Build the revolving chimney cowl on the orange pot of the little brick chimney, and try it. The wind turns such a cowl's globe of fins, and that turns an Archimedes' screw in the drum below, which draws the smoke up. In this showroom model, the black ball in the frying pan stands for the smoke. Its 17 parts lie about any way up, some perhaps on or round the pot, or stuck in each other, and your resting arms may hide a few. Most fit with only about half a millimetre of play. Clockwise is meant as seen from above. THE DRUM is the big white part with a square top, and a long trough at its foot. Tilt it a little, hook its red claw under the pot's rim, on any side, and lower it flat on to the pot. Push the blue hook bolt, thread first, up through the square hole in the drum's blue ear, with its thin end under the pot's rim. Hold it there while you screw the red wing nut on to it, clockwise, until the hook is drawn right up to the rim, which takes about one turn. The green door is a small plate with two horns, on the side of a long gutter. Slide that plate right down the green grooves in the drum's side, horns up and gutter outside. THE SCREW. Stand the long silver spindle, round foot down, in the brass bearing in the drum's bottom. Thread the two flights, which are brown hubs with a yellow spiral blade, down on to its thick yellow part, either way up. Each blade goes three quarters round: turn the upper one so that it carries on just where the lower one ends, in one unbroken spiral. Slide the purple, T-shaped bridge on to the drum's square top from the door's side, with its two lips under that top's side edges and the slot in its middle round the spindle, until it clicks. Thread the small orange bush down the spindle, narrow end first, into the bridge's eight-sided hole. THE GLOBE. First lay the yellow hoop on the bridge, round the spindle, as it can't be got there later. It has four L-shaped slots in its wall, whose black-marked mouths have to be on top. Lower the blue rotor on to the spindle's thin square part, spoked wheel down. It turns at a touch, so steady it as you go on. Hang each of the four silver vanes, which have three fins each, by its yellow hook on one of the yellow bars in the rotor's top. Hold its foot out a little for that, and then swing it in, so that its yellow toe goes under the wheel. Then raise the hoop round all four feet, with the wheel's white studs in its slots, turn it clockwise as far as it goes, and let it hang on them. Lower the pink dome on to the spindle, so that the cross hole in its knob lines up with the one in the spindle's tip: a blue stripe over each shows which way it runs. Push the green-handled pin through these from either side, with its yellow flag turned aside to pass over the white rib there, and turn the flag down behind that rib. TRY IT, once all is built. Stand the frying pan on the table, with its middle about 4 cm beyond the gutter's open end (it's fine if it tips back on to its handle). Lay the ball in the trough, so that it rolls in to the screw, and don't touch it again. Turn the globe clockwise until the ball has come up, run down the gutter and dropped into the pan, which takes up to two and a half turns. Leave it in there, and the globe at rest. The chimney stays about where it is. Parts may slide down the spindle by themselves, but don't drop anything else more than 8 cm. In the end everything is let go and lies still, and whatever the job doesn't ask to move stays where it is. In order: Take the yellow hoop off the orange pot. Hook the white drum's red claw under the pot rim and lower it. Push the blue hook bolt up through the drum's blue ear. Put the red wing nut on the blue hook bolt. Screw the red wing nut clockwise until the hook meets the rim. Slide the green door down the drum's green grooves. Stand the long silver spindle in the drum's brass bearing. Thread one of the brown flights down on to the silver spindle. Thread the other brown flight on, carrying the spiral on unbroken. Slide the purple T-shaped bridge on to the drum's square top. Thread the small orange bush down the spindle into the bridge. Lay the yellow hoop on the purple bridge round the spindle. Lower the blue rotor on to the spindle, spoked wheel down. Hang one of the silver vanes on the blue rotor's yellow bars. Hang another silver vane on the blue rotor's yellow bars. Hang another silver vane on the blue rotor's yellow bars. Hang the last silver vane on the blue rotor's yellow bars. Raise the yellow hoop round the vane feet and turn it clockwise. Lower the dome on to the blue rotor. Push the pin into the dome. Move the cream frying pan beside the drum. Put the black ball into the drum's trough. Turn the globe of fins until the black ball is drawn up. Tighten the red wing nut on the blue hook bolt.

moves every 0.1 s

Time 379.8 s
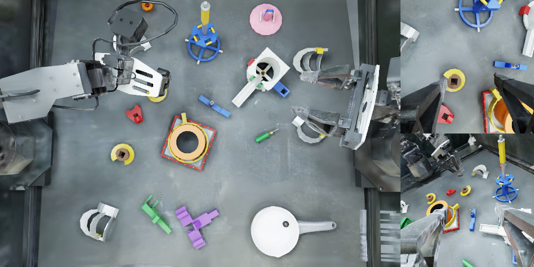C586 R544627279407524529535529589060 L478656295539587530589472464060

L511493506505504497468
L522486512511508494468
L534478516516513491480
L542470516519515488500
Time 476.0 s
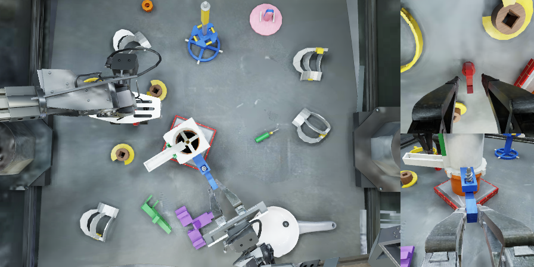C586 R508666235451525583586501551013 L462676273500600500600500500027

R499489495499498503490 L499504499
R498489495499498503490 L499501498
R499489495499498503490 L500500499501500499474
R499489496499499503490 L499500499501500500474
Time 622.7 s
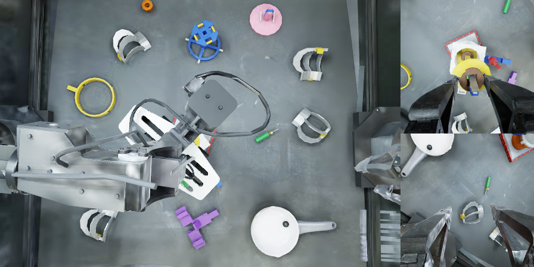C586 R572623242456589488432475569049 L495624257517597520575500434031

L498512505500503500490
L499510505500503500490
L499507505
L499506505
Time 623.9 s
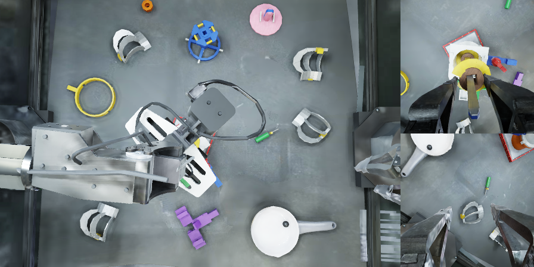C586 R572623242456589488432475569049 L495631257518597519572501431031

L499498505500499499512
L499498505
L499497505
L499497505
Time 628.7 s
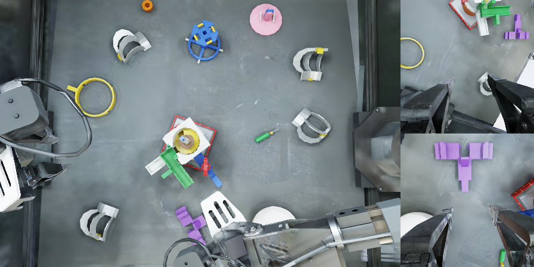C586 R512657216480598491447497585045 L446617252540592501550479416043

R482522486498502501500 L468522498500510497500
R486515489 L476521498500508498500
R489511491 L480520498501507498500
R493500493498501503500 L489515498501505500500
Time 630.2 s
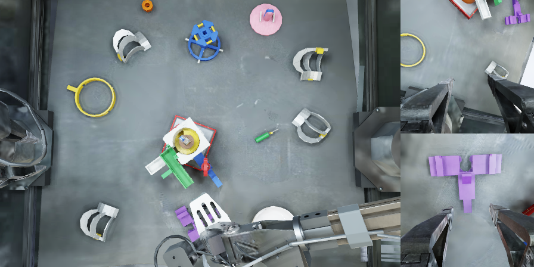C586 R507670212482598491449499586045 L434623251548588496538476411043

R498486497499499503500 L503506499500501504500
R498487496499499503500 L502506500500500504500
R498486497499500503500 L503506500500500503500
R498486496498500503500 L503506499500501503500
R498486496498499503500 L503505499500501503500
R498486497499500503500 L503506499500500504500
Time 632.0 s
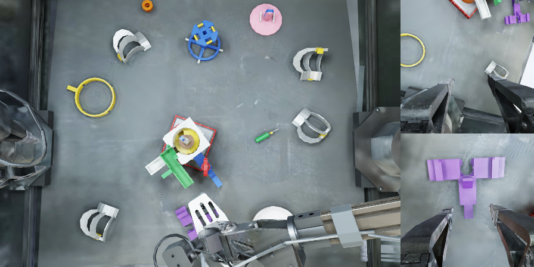C586 R506673212482598490449499586045 L434623251548588496537476411043

R494503491498499503500 L503506500500500504500
R495501492498499503500 L503506500500500504500
R494498493499500503500 L503506499500500503500
R495493494499499504500 L503505499500500503500
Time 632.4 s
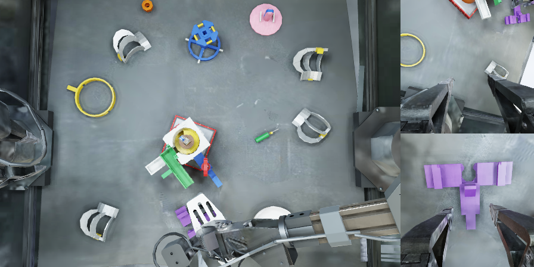C586 R505678211482598490449500586045 L434623251548588496538476411043

R495491495499499504500 L503506499500501504500
R496493494498499503500 L503505499500501503500
R496495495499499503500 L503506499500501504500
R496495495499500503500 L503506499500501504500
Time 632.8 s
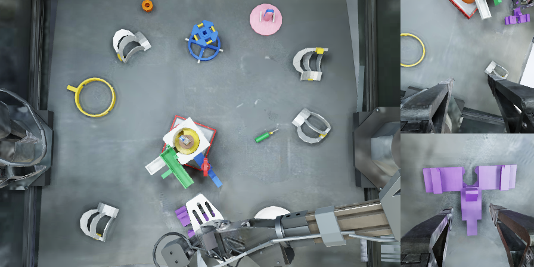C586 R504681210482598490449499586045 L434623251548588496538475411043

R495493496499500503500 L503506499500501503500
R497490495499499503500 L503505499500501503500
R497488495499499503500 L503506500501501504500
R496486495498499503460 L503505500501501503500
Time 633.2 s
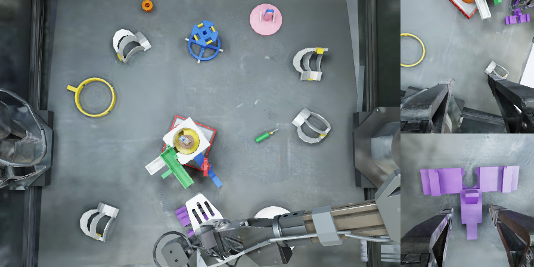C586 R504682210482598490449499586038 L434623251548588496538476411043

R497487495499499503460 L503506499500501504500
R497486495499500503470 L503506499500501503500
R496485496499500503476 L503505499500501503500
R496486496499500503476 L503506499500501504500
R497485495499499503476 L503505498500501503500
R497485496498500503490 L503506499500501504500
R496485497498500504490 L503506499500501503500
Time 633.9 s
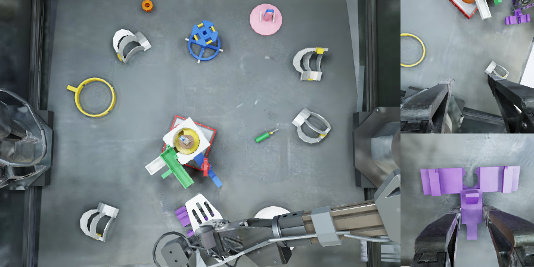C586 R504682210482598490449500586026 L434623251548588496538476411043

R497485496499500503490 L503506499500501503500
R497485497499500503490 L503506499500501504500
R498486497499499503490 L503506499500500504500
R498485496499499503490 L503506500500501504500
R498486496499500503490 L503506499500501504500
R498486497499500503490 L503506499500500503500
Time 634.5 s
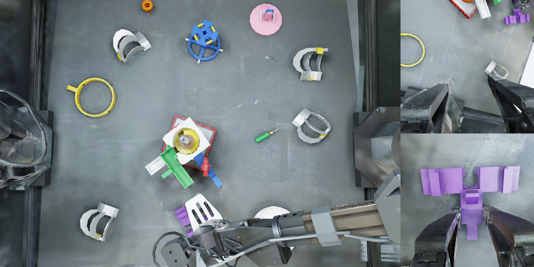C586 R504682210482598490449499586026 L434623251548588496537475411043

R498486496499499503490 L503505500501500503500
R498485496499499503490 L503505499500501503500
R498486496499499503490 L503505499500501503500
R497486496499499503490 L503506498500501503500
R497485497498500503490 L503505499500501503500
R498485496498500503490 L503506499500501504500
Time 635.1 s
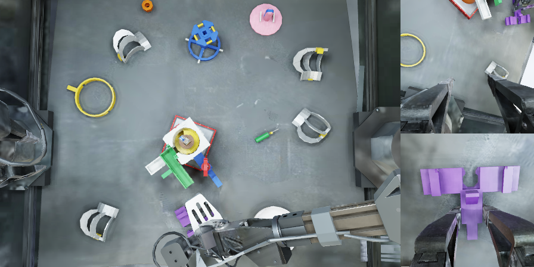C586 R504682210482598490449500586026 L434623251548588496538475411043

R498485496499500503490 L503506499500501504500
R497486497499499503490 L503506499500501504500
R497485496499499503490 L503505499500501503500
R498485496499499503490 L503506499500501503500
R498485496499500503490 L503505499500501503500
R498486497499499503490 L503505499500501503500
R498486496499499503490 L503506499500501504500
R498486496499499503490 L503506499500501504500
R497485496498500503490 L503506499500501504500
R497486496499499503490 L503505499500501503500
R498486496499500503490 L503506499500501503500
R500472496499499504490 L519500503504503498486
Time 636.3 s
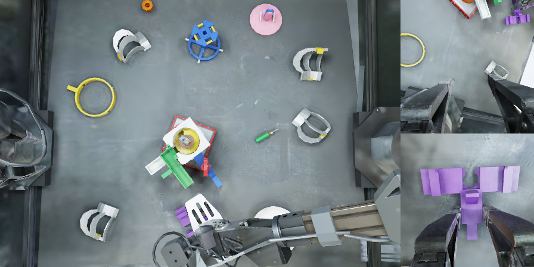C586 R504682210482598490449499586026 L434623251548587496537476410040

R502459495499497506490 L535496507508506493486
R506445493498496509490 L550492509512509488491
R510436492497494512490 L557487509513510484500
R519431490497491516490 L562483509516511482500
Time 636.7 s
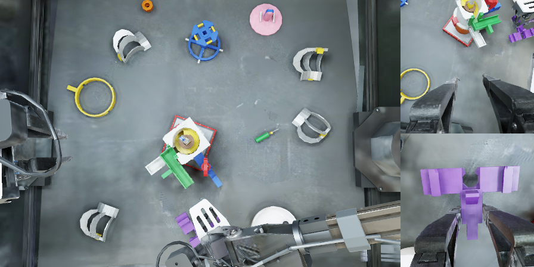C586 R506670209475596488445496584026 L449620255562578502525483405030

R525430491497489519490 L565481508517513481500
R533429491497486523490 L566479505519514481500
R540432492496485525490 L566478503520515480500
R543438496496485526490 L562477499520515480500
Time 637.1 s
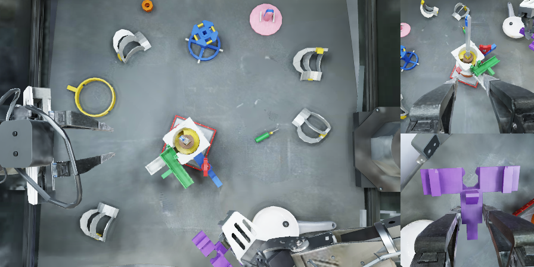C586 R515652206459589482436486576026 L468613257579562506509499400030

R545445499496484527490 L560476496520515480500
R538453503498484528490 L556477493521515480500
R531461506499485528490 L553477489521516480500
R515469510502486528490 L549479484520517480500
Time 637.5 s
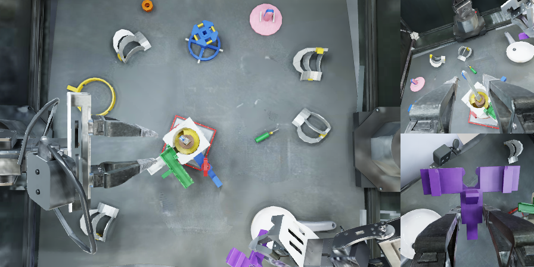C586 R528636207436570469430463561026 L488603254593536501491528404030

R502473512504487528490 L546479481520517480500
R489478513507488528490 L541483481520516481500
R481480516509490529490 L537487480520515482500
R479480517510490529490 L531493481521515483500
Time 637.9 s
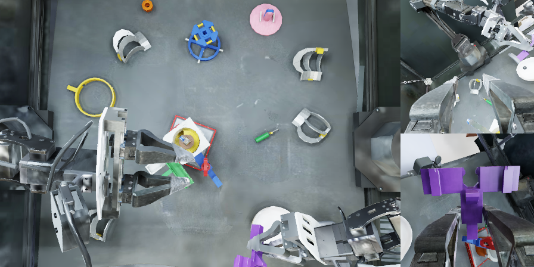C586 R524629211421549463439434544026 L500597246598514487482554418030

R480479516512490529490 L528499483522514485500
R484481513513490528490 L522509487524513487500
R488483512513491526490 L518517489525512489500
R492482511511492525490 L515522492525510489500
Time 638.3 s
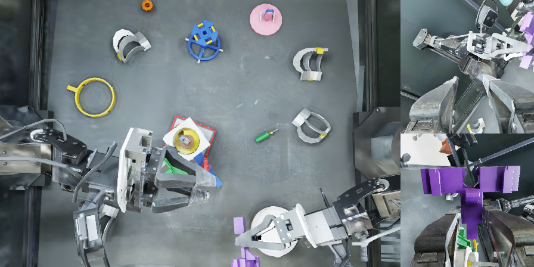C586 R517623215413528459461411524026 L507598240596503473482581444030

R496483510511492524490 L512529493525510491500
R500485509510493522490 L508531495523510491500
R502486507510493521490 L506532495522509492500
R505488506508494518490 L504530495520509492500
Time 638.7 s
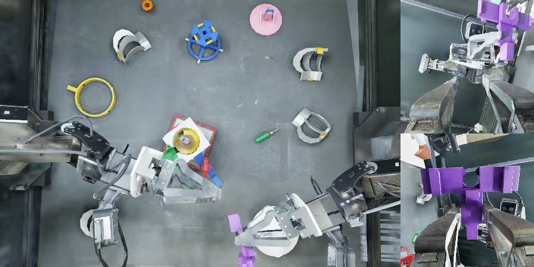C586 R516619217412512454482402509026 L508605237593501463487595471030

R506489506506495516490 L502529495518509493500
R507490504505496513490 L501526497514507494500
R507492505504497511490 L500524498512506494500
R506495503502499506490 L500522498509505495500
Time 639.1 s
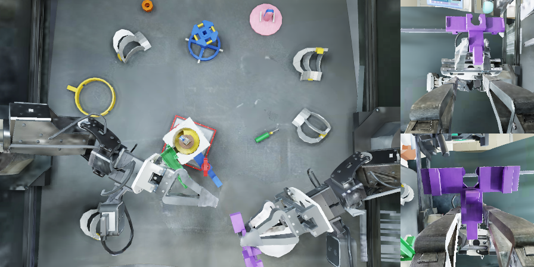C586 R517615218414501449499400500026 L508612234588501453496600494030

R505497502 L499519500507504496500
R504499501 L500516502504502499500
R504499502 L502511504
R504498501 L503508505
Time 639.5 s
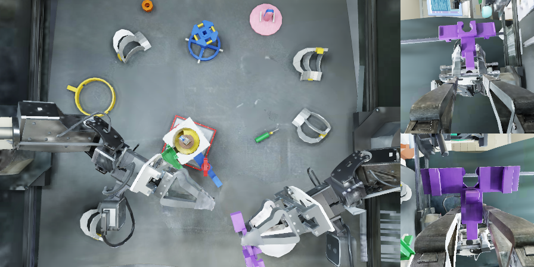C586 R517615218414500449501400499026 L507615232586500449501600502030

R504498502 L503508505
R504499502 L503508505498498502500
R504499501 L503507505498498502500
R504498501 L503508505498498502500
R504498501 L503508505
R503498503 L503507505
R504498501 L503508506498498502500
R504497501 L503508505498498502500
R504497501 L503508505498498502500
R504498502 L503508505498498502500
R504498501 L503507505
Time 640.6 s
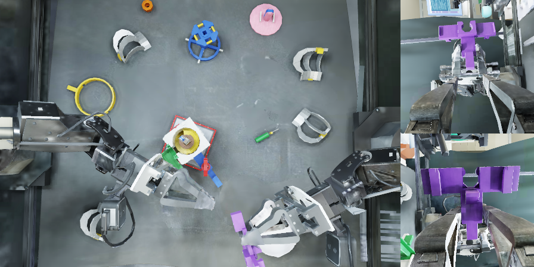C586 R517615218414500449501400499026 L507615232586500449501600502030

R504498502 L503506505
R504498501 L502506504
R504497501 L502506504
R504498501 L502505504
R503497501 L502505504
R504497502 L502504504
R504497502 L502505504
R504497501 L502504504
R504497501 L502504504
R504498501 L502504505
R503497501 L502504504
R504497501 L508503499
R504497502 L514502495
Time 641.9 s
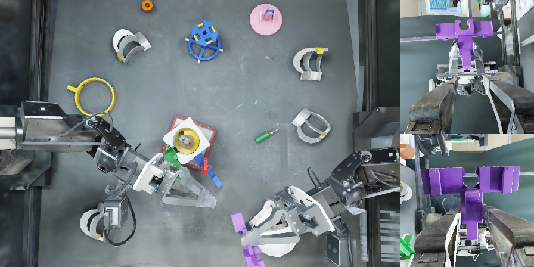C586 R517615218414500449501400499026 L508616233587501450499600501030

R504497501 L518500492
R504497501 L519499489499499499500
R504498501 L514498492
R504498501 L513498493
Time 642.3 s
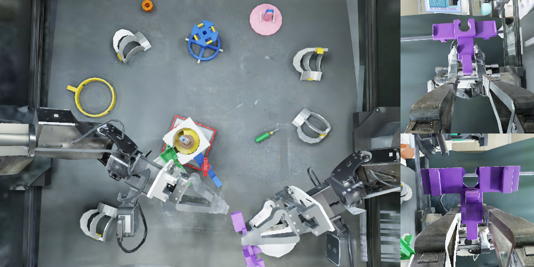C586 R517615218414500449501400499026 L513616230587501451500600501030

R503497502 L513498494
R503497502 L513499493
R504498501 L510498495
R504497501 L509499496
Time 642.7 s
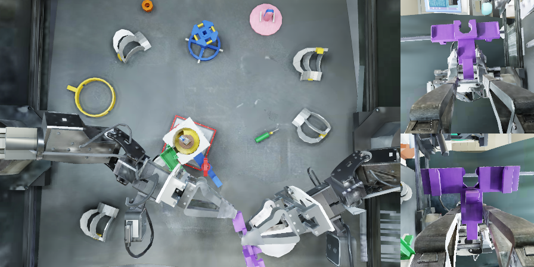C586 R517615218414500449501400499026 L516616229587501451500600501030

R504498501 L510498496
R503497502 L510499493
R504498501 L510499493
R504497501 L509499495
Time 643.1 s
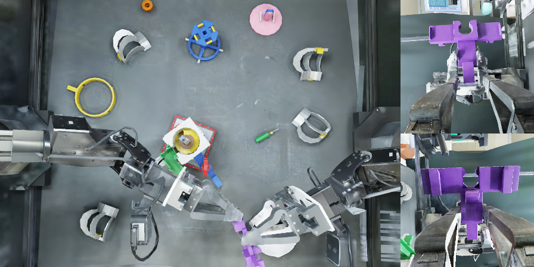C586 R517615218414500449501400499026 L518616228587501451500600501030

R504497501 L506499496
R504498501 L504498498
R503497501 L503500499499499499471
R504497501 L503498498499500499471
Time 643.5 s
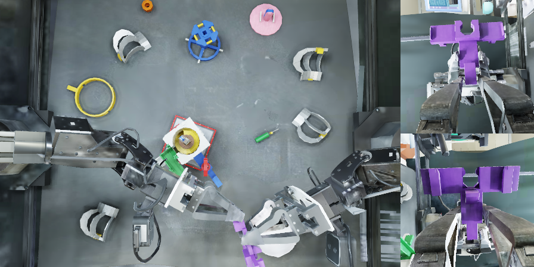C586 R517616218414501449500400498026 L519615227587500451501600501015

R504497501 L503499498499500500484
R504497501 L503500498499500500488
R504497501 L503500498499500500488
R503496501 L503500499499500500488
R504497501 L502501498
R503496502 L503500498
R504496501 L503501498
R503496501 L502501498
R503496501 L502501498
R504497501 L503500498
R503495502 L502501497
R503497502 L502501498
R504496501 L502500498
R504497501 L503500498
R504497501 L503500498
R504497501 L502501498
R503496501 L503500498
R504496502 L502501498
R504496502 L503500498
R503496501 L503501498
R504496501 L502500497
R504496501 L502501498
R503496501 L502499498
R504497501 L502500497
R504496501 L503500498
R503496501 L503500498
R504496501 L502501498
R503496501 L502500497
R504497501 L503501499
R503496501498500501514 L502499498
R503496501499500501513 L503500498
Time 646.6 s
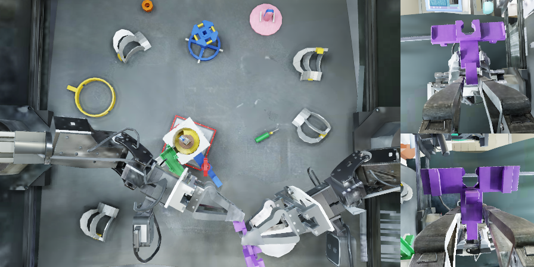C586 R517615218414500449500400499031 L519615227587500451501600501013

R504496501499500501511 L503500498
R503497502 L502502498
R503497501 L502500498
R503496501 L502499498
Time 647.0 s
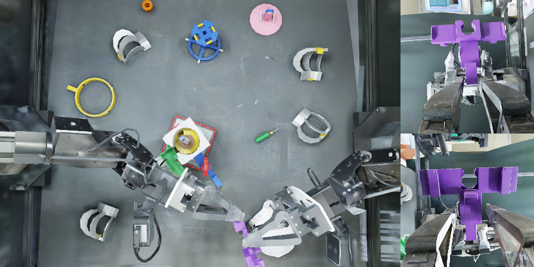C586 R518615218414500449501400498037 L519616227587500451501600501013

R503497502 L502499498
R512496508 L502499498
R521496515 L502500498
R525497522498503498500 L502500498
R524500525498505497500 L502500498
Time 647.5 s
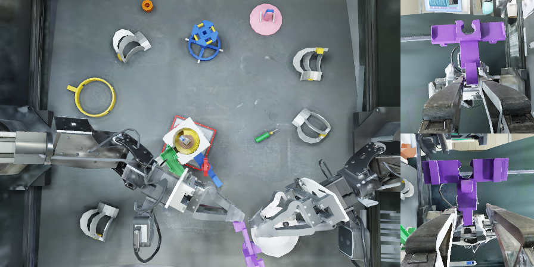C586 R523615223413501450499400499037 L519616227587500451500600501013

R517502529497510493500 L502498499
R511504531497513490500 L502498498
R504502536495518487500 L501501495495499506490
R500501539494521485500 L500506492492498512490
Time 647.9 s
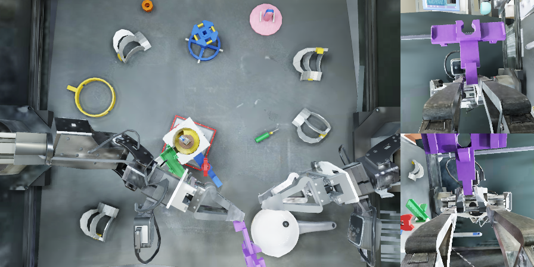C586 R525616234407512465487401503037 L519618227588503452495600498013

R501502541491523483500 L498510489488496517490
R503500540488524482500 L495509488487495519490
R509501535486524481500 L492511489486492522490
R515503531485523480500 L490513491485491524490
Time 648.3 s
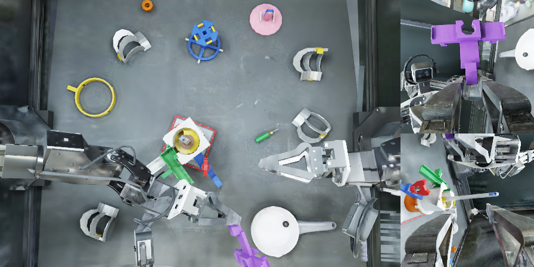C586 R527619248406532491467408522037 L518624223588519457470593480013

R524504522484521479500 L487513491484488524490
R530506516482519478500 L486513493484487523490
R537507509481518478500 L483514494484485523490
R541507503481516478500 L481513496484483522490
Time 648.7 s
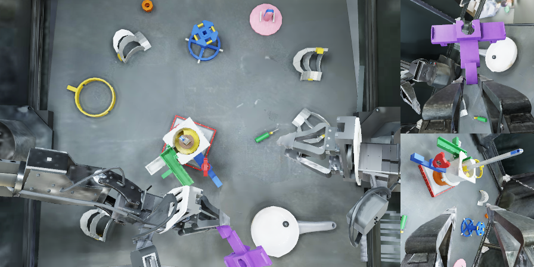C586 R538623255418557504452427549037 L513630221586537466450574455013

R545505496482514478500 L479512499485481521490
R548503493483512478500 L478511499485480520490
R549502489484510479500 L476509502485478519490
R548501487485508480500 L474508503486477518490
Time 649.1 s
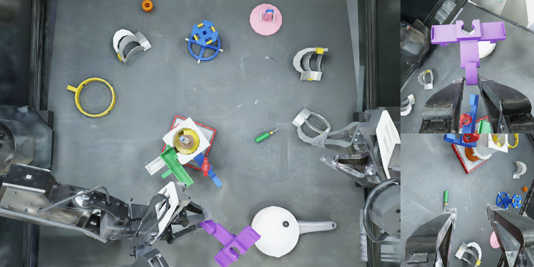C586 R554625253437578503445453569037 L505635221581554479450549428013

R544498486488506483500 L473504506488476515490
R540497486490504485500 L472504506489475514490
R534496488492502488500 L471503509489474512490
R531496490493502490500 L470502510490473511490
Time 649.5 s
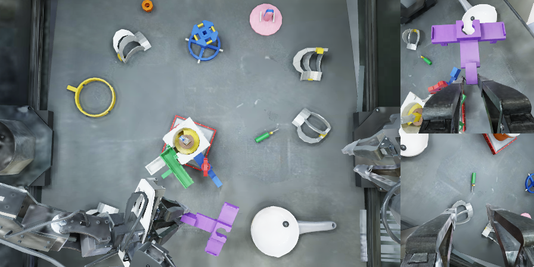C586 R566626250451587497442470575037 L496637223576565493467529410013

R519496493495501494500 L469502512491472509490
R508496496497501498500 L468502513492472508490
R502497498 L468502513493471505490
R501497498 L468503516494470504490
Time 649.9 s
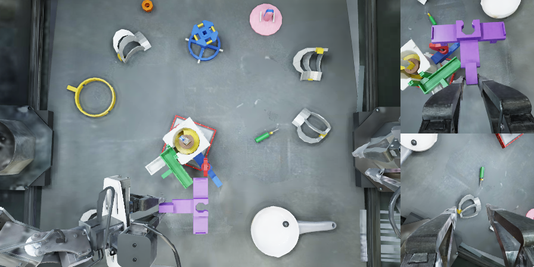C586 R571625248456590494441476577037 L484639228566574513506512401014

R500497499 L469504517495470501490
R500497499 L470503519496471499490
R500497499 L473504519498473497490
R500497499 L476503519499475496490
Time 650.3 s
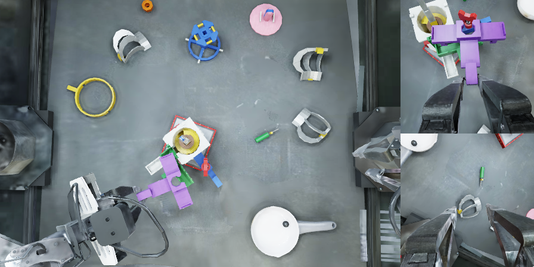C586 R571625248456590494441476577037 L475640232560575528538504408014

R500497499 L482505516501480495490
R500498499 L485507515502484495490
R500497499 L490510511502489497490
R501498499 L493512508502493498490
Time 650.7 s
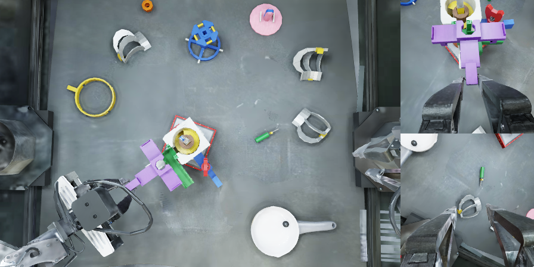C586 R571625248456590494441476577037 L469642237556573540560498420014

R500497499 L497509506503497499490
R500498499 L499505504504500500490
R500497500 L500503503504501501490
R500497499 L499503502504501501490
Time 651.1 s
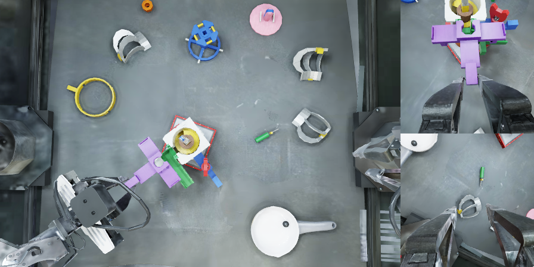C586 R571625248456590494441476577037 L468644237556572541561498421014

R500497499 L499503502503501501490
R500497499 L500503503503501501490
R500497499 L500503503503501501490
R500497500 L500503502503501501490
R500497500 L500502503503500501490
R500497499 L500503503503500501490
R500497499 L500502503503500501490
R500497499 L500503503503501501490
R500498499 L500502503503501500490
R500497499 L500502503503501500490
R500497499 L500501502503501500490
R500498500 L501502502503501501490
R500497500 L501502502503501501490
R500497499 L500502502503501500490
R500498499 L501501502
R500497499 L501501502503501500490
R500497500 L500502502503501501490
R500497499 L501502502503501501490
R500497499 L500502502503501501490
R500497500 L500502502503501501490
R500498500 L501501502503501501490
R500497499 L503503505504500501490
R500497499 L505504507504501500490
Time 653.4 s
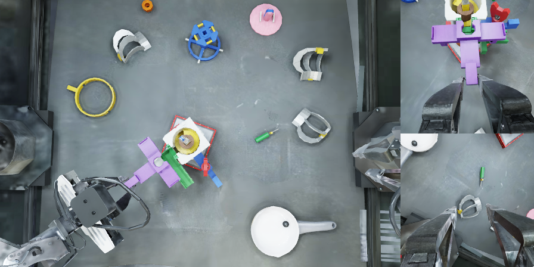C586 R571625248456590494441476577037 L468644238556572541561498421014

R501498499 L505504508504500500490
R500497500 L506505509504500500490
R500498500 L506505510504500501490
R500497499 L506505510504500501490
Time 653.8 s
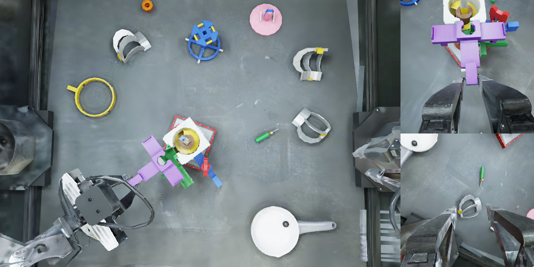C586 R571625248456590494441476577037 L470645239557571542561498421014

R500498500 L504505509504500501490
R500498500 L504505507504500501490
R500497500 L502506506503501501490
R500497499 L501507507
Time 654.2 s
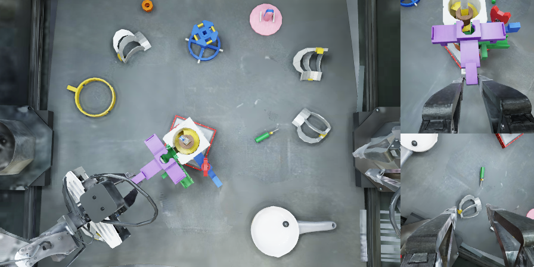C586 R571625248456590494441476577037 L471646239557571542561499420014

R500497499 L501505506
R500497500 L501504506
R500498499 L501504506503499501490
R500498500 L501503506503499501490
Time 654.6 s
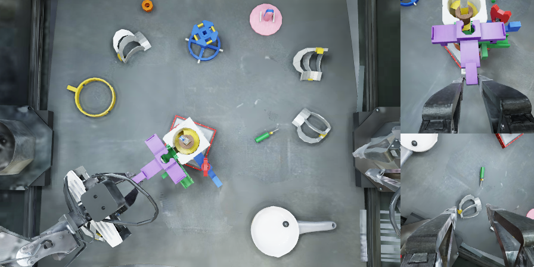C586 R571625248456590494441476577037 L471646239557571542560499420014

R500497499 L501503506503499500490
R500497500 L501503506503500501490
R500497499 L500502505503500501490
R500497500 L500503505503500501490
R500497499 L500503506503500501490
R500497499 L500502506503500501490
R500498499 L500502505503500501490
R500497499 L500502505503500501490
R500498499 L500502505503500501490
R500498499 L500502505503500501490
R500497500 L500502505503500501490
